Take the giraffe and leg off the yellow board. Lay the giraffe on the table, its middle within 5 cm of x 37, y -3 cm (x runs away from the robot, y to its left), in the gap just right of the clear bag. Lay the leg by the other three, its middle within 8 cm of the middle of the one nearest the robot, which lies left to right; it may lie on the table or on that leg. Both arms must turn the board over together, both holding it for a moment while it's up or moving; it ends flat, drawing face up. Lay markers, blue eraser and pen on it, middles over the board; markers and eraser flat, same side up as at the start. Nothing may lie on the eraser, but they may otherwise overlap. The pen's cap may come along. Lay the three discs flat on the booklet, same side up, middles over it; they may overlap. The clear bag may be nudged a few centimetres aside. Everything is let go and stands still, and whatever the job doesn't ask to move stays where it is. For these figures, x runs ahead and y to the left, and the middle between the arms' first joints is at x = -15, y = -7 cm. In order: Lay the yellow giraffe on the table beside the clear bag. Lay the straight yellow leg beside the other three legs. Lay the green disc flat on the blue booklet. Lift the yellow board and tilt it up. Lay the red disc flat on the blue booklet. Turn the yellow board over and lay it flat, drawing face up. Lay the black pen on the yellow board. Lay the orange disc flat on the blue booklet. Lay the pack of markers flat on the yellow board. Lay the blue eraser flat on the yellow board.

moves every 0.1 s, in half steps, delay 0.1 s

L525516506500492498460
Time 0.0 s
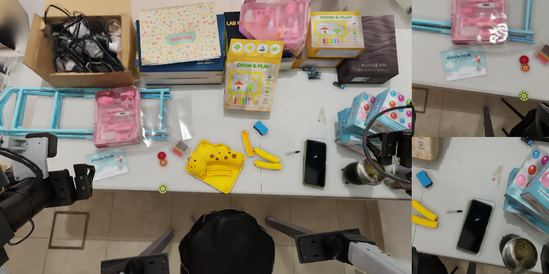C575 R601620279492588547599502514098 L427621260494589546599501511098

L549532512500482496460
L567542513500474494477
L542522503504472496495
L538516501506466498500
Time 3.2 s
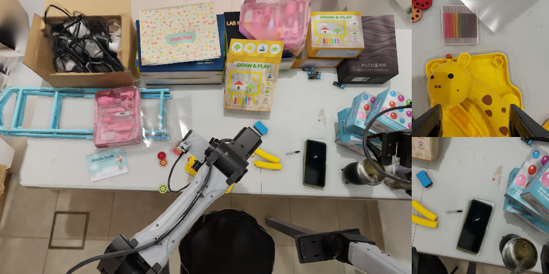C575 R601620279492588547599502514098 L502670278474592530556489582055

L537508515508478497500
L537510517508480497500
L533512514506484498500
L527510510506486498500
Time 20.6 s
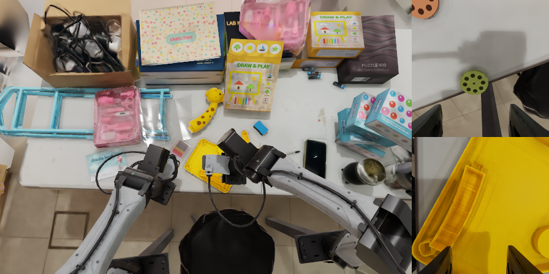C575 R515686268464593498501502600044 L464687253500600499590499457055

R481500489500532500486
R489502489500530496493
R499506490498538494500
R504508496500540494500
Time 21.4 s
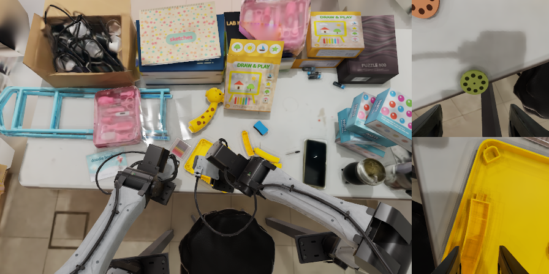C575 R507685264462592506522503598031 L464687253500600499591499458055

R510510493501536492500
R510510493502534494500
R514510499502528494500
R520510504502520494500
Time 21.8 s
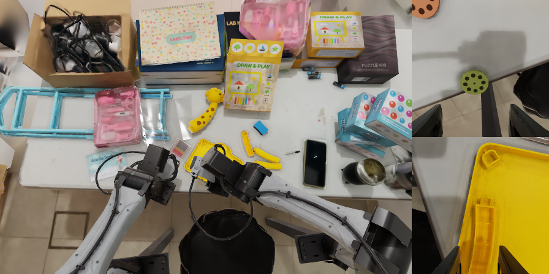C575 R505685262464593510533503594031 L464687253500600499591499458055

R523510506502514494500
R522510504502512494500
R522510504502510494500
R522510504502508494500
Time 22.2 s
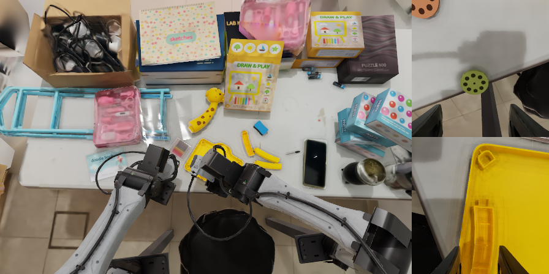C575 R505685263464593511537503593031 L464687253500600499591499458055

R518508503502506494500
R512502503
R508498503
R506498502
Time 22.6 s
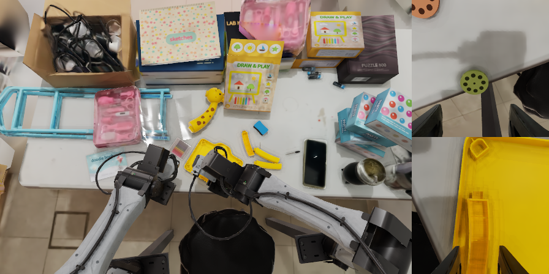C575 R507687263467594513540502592031 L464687253500600499591499458055

R504496500
R502494500
R500494498
R500494498
R498494500
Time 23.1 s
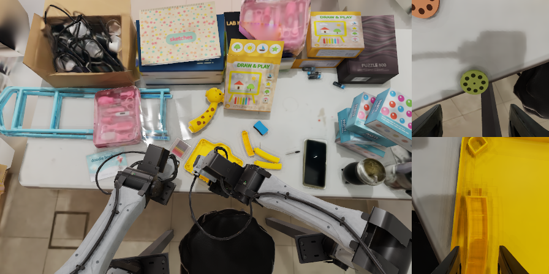C575 R508687263468594513540501592031 L464687253500600499591499458055

R500494500
R500496500
hold
hold
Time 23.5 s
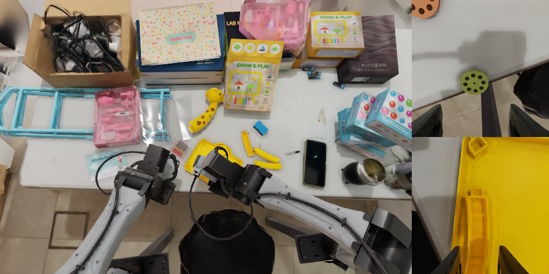C575 R508686263467594513540501592031 L464687253500600499591499458055

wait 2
R502510498 L498520498
R504518498500502500500 L494536494
R502522498 L492542495
R498514502 L496530496
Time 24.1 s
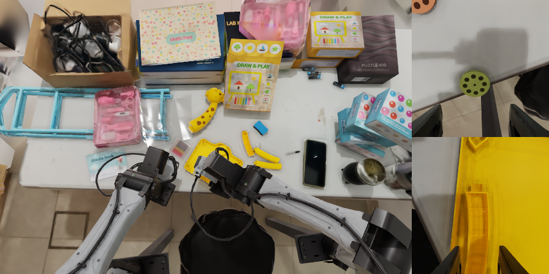C575 R509688262468594513540501592031 L464690252500600499591499458055

R498518502 L498528498
R496522504 L500532500
R498528502 L500534500
R498530502 L500536498
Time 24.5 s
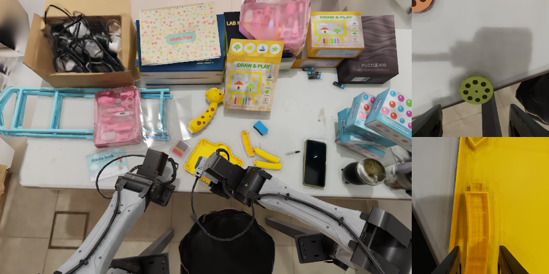C575 R509689262467593513540501591031 L463693252501600500591499458055

R500530502 L500530498
R500534502 L500528498
R498538504 L500528502
R498542504 L500530504
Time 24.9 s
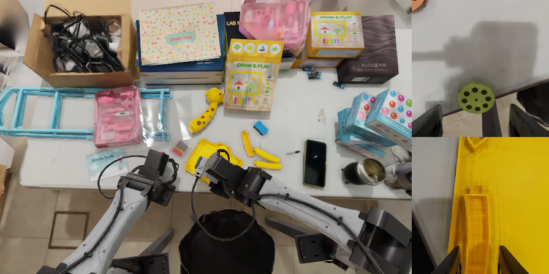C575 R508690263465593514540501591031 L463695253501600500591499458055

R500542502496502494500 L500526500
R502538500496502494500 L500520498
R502532500498502494500 L500516498
R502530498498502494500 L500516500
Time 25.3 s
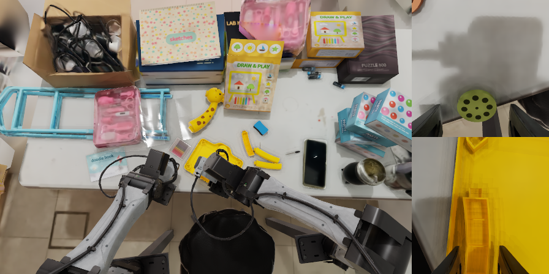C575 R508691263465593514540501591031 L463697253501600500591499458055

R502530500498502494500 L500516500
R502530502498502494500 L500512498
R502526500 L500510498
R500512500 L500510498
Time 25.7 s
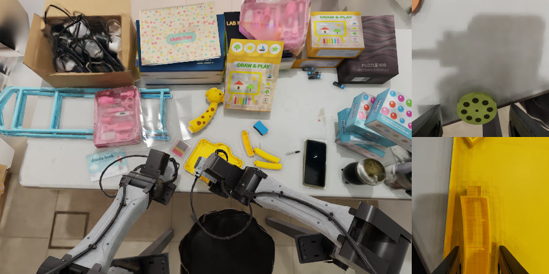C575 R508694263467593514541501591031 L463697253501600500591499458055

L500510498
L500510498
L500510498
L500510498
L500510498
L500510498
L500510498
R498500500500500502477 L500506500498502502465
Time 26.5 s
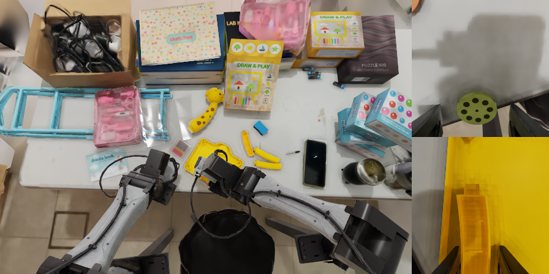C575 R508695263468594514542501591031 L463697253501600500591499458055

R498500500500500502477 L502502502498500502465
R500500498498500500488 L504502500498500500483
R504502498498500498488 L504502502498500500492
R502502498498500500488 L504502502498500500492
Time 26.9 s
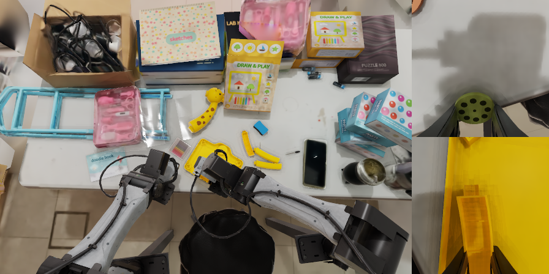C575 R508695263467593514542501591020 L463697253500600500591500458029

L504502502498500500492
R500488500 L504490506500500500490
R498474502500500502490 L505478510502500500490
R494452504 L507456514
R489428509504500506490 L510436523508500497490
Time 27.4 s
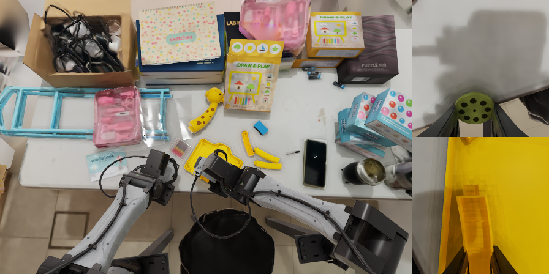C575 R508695263469594513542501591020 L463697252499600497591499458029

R511418509505496510490 L484428531512500497490
R529410512507490514490 L458428533514500495490
R535414509509486513490 L448438530514502497490
R555442508505486510490 L440456535512506497490
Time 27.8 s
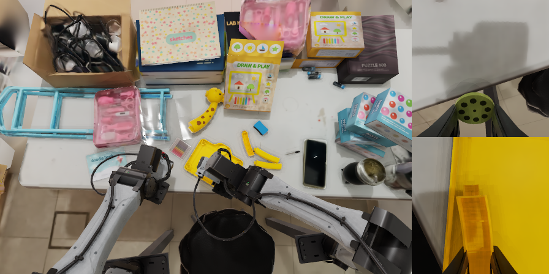C575 R512688262470594512540501591020 L458689253499600496592499461029

R564468503502484506490 L435468539510508497490
R574480500500482504490 L425476540508508499490
R550476500502484506490 L448482532506510500490
R548472500503484508490 L448488528504510500490
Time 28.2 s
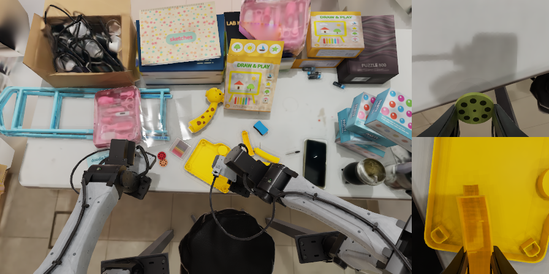C575 R523686263469595511536501593020 L446686257500600499592500462029

R554474500503482510490 L438490531502510500490
R570476501503482508490 L423488536504508500490
R548476500505484508490 L444490528504508500490
R546476498505482508490 L444490528502510500490
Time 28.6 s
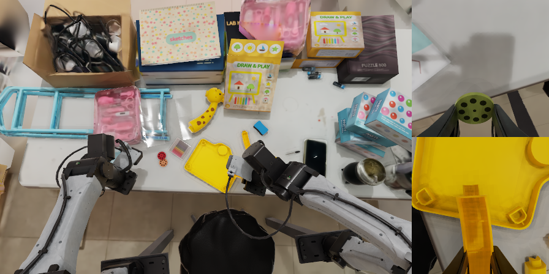C575 R534685263469595509532502595020 L435686260500600499592500461029

R554478498503482508490 L436490531502508500490
R570480499503482508490 L421490536504506500490
R546478500505482508490 L442490529504506500490
R546480498505480508490 L442490529502508500490
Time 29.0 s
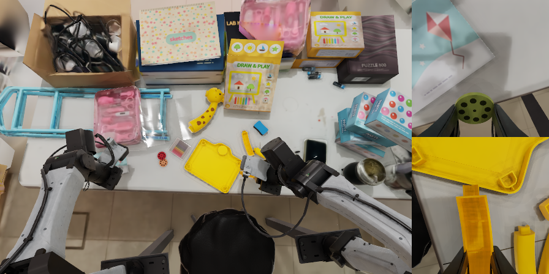C575 R544684263468595507528502596020 L424686263500600499592499461029

R552482498503480508490 L436490531502508500490
R568484499503482508490 L418490534504506500490
R544482499505482510490 L440490527504506500490
R524504498507482510490 L454506524502508500490
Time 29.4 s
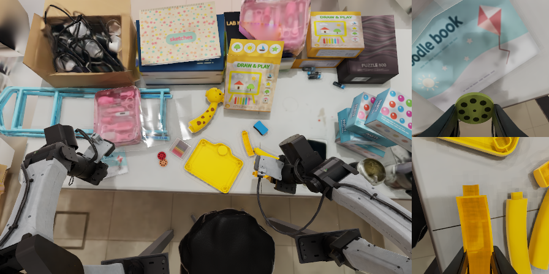C575 R554684263468595504523504597020 L413686267501600498592499461029

R512522497505484510490 L464518523502508500490
R512532497505490508490 L461526521
R510530497502492506490 L463522521
R508526495500494506490 L470512522504504502490
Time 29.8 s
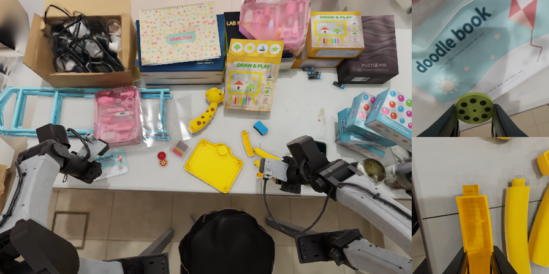C575 R557688263466594505518502598020 L408690267502600496591497459029

R504522498498494506490 L480508522506504502490
R500516498500496506490 L485510519506502504490
R498516498500496506490 L491510517
R498514498500496506490 L495514508
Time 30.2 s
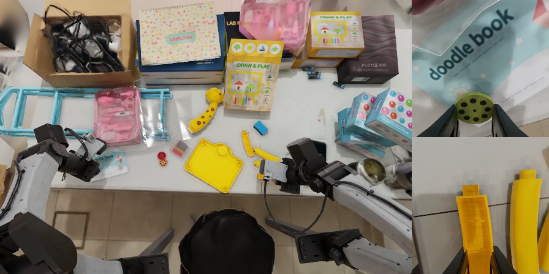C575 R558693263466594504517502599020 L405692269501600498591499458029

R498514498498496504490 L498520504
R498514498 L500524500
R498510500500498506490 L502522496
R498504498500498506490 L502516496
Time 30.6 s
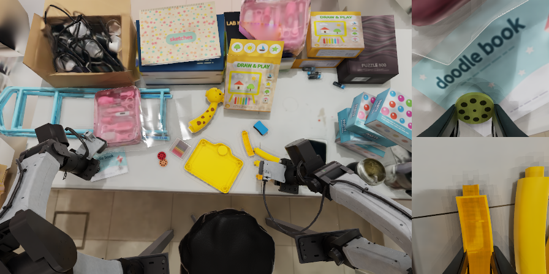C575 R558696263466594504517502599020 L404694271500600500591500458029

R498498498500498506490 L502510498
L502508498
L502508498
L502508498
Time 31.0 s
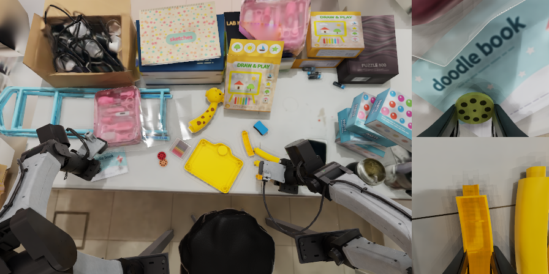C575 R558696263466594504517502599020 L404695270500600500591500458029

L502506498
hold
hold
hold
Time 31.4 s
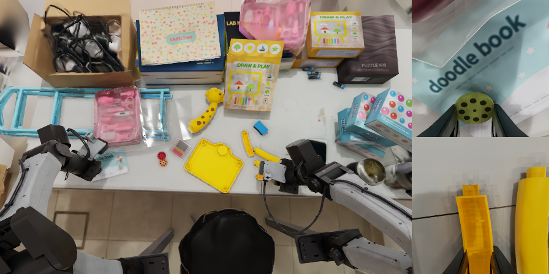C575 R558696263464593504516502599020 L404696270500600499591499458029

hold
hold
hold
R500500500498500500519 L500500500500500500514
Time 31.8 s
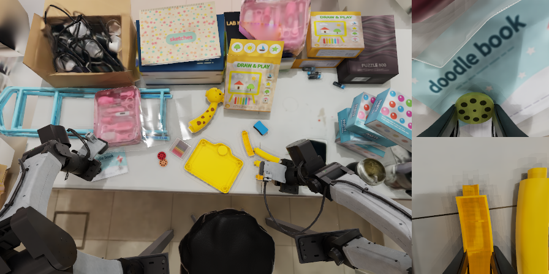C575 R558696263464593504515502599020 L404696270500600499591499458029

R500498500500500500519 L500500500500500500512
R500498502500500500513 L500500500500500500508
hold
R502498504
